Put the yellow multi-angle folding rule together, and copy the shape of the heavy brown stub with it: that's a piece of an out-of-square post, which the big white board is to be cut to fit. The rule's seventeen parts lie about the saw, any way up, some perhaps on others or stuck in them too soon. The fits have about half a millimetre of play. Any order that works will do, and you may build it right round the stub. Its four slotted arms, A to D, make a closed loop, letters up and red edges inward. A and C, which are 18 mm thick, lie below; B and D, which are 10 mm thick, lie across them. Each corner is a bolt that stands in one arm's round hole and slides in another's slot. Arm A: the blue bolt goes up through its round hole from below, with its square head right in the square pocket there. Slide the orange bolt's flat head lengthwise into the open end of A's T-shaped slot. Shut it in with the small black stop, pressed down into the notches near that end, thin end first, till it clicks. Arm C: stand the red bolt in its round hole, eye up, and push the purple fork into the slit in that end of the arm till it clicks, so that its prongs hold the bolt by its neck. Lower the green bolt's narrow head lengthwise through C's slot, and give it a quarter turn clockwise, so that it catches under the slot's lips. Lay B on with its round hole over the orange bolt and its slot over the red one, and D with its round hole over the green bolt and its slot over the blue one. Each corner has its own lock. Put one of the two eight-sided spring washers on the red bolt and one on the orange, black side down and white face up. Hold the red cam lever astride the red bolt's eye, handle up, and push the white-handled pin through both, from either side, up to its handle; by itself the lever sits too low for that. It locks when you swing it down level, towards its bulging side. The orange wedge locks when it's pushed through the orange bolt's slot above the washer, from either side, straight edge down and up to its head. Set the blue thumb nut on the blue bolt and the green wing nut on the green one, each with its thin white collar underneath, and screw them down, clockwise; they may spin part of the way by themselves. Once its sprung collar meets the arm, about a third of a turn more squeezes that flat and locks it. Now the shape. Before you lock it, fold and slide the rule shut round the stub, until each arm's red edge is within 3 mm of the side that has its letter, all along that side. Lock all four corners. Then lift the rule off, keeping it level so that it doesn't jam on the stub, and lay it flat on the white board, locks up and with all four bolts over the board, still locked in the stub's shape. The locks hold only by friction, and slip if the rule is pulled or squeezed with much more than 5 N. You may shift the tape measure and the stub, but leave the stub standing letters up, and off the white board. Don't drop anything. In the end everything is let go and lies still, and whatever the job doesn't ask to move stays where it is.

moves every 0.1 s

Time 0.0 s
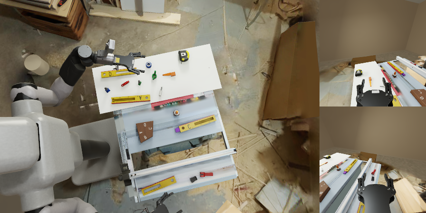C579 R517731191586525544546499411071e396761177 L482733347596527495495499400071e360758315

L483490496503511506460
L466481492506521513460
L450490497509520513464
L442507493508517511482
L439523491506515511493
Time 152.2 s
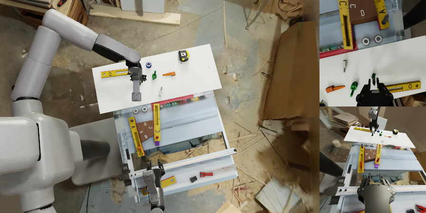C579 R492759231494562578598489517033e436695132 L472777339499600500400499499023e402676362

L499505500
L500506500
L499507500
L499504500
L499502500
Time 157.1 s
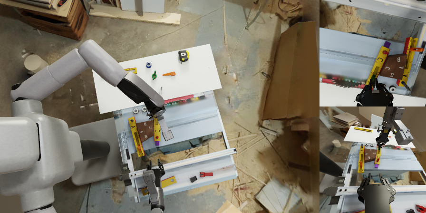C579 R492759231494562578598489517033e436695132 L495777290500600500409500459013e433683335

L500507499e502497496
L500507499e502496495
L501506502
L501507501
L500505501
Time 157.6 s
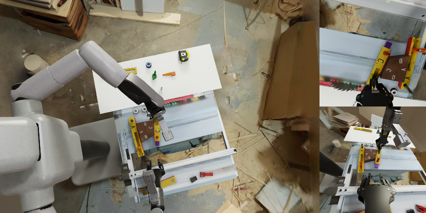C579 R492759231494562578598489517033e436695132 L496780289500600499409500459013e434682334

L499503501
hold
hold
L500501501500506500490
L500500501500512500490
L499500502501517501490
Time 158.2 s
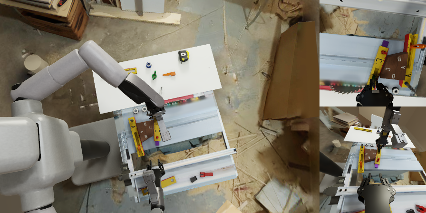C579 R492759231494562578598489517033e436695132 L496780289500600499405500470013e434681333

L499500502501520500490
L500500502501521500490
L499500502501521500490
L500500501500521500490
L500500501500521500490
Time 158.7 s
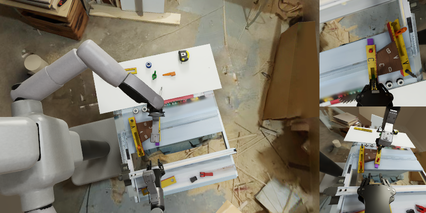C579 R492759231494562578598489517033e436695132 L495780290500600499400500505013e434678332

L500500501501521500490
L500500501501521500490
L499500501501521501490
L499500501500521501490
L500500501500521500490
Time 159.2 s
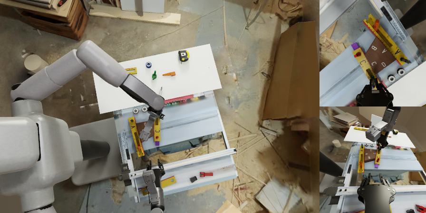C579 R492759231494562578598489517033e436695132 L495780290500600499411500546013e435676330

L500500501501521500490
L500500501501521500490
L500499501500521500490
L500499501500521500490
L500499501500521500490
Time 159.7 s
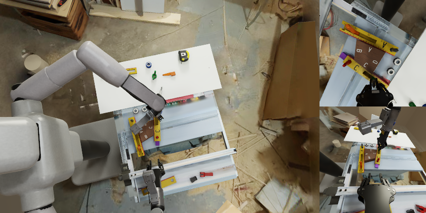C579 R492759231494562578598489517033e436695132 L495780290499600499436500577013e435676330

L500500500501518500490e501504500
L501500501501515500490e501505501
L501500498499511500490
L501499499499508500490
L500499499500504500490
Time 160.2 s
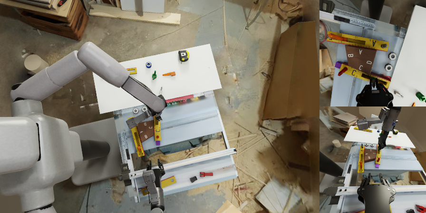C579 R492759231494562578598489517033e436695132 L495780290499600500455500589013e436677329

hold
hold
hold
L502500498500505500490
L503500498500509500490
L503500498499505500490
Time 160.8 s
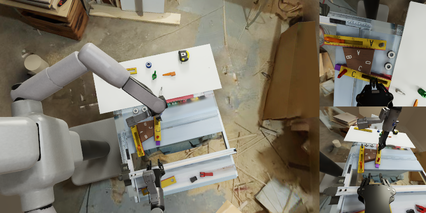C579 R492759231494562578598489517033e436695132 L496780290499600500462499592013e436677328

L502500499
L500500499
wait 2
L500499499500500500514
L500499499500500500513
L500500499500500500510
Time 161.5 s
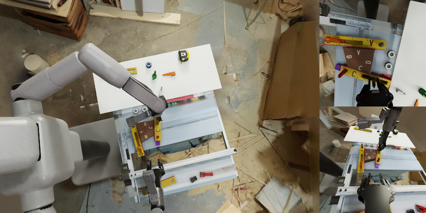C579 R492759231494562578598489517033e436695132 L496780290499600500462500592023e436677328

hold
hold
hold
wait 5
R500491497496489494515 L500496500
R500482494491478488515 L500492500
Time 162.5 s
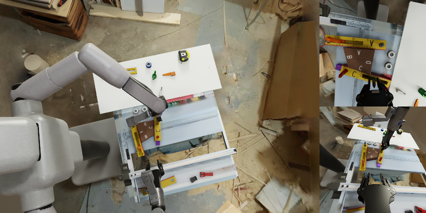C579 R491759230490565576596488524038e437694133 L496780290499600500462500592024e436677328

R508478493491474484509 L501485500
R509483489491474483500 L501481501
R510491483490474483500 L501479501
R510495480490474483500 L501479501
R511501477490475484500 L500469500492494501500
